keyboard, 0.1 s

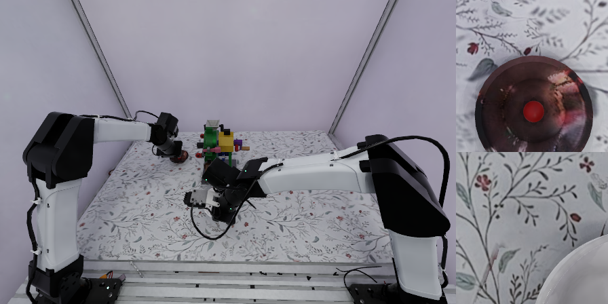R -52 527 275, -42 90 7, 7 -4 100, 8. L -255 534 584, 0 87 50, 100 0 -1, 35. Camera 598, -1 67 74, 100 2 0

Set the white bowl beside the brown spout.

R> f6 w5 x5
